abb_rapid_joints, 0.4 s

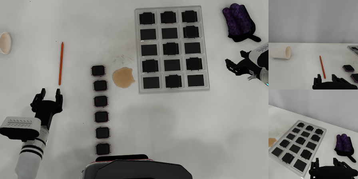R joints 7 59 -128 -96 72 22 -6, 383 -325 130, 56 26 -79, 44 -90 1, 45. L joints 10 -95 155 86 -98 41 53, 329 232 61, 84 -8 -53, -9 -100 0, 38. Camera 96 -9 1033, 23 -1 -97, -6 -100 0
T_ROB_R: MoveAbsJ [7.5,59.2,-127.8,-95.9,72.3,21.9,-5.7], vmax, fine, tool0;
T_ROB_R: g_MoveTo 45.0;
T_ROB_L: MoveAbsJ [9.6,-95.2,154.8,86.0,-98.2,40.7,53.2], vmax, fine, tool0;
T_ROB_L: g_MoveTo 38.1;

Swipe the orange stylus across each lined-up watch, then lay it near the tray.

T_ROB_R: MoveAbsJ [7.1,59.5,-127.4,-95.7,73.1,22.2,-6.4], vmax, fine, tool0;
T_ROB_R: g_MoveTo 44.4;
T_ROB_L: MoveAbsJ [9.7,-95.3,154.7,86.0,-98.1,40.5,53.2], vmax, fine, tool0;
T_ROB_L: g_MoveTo 35.3;
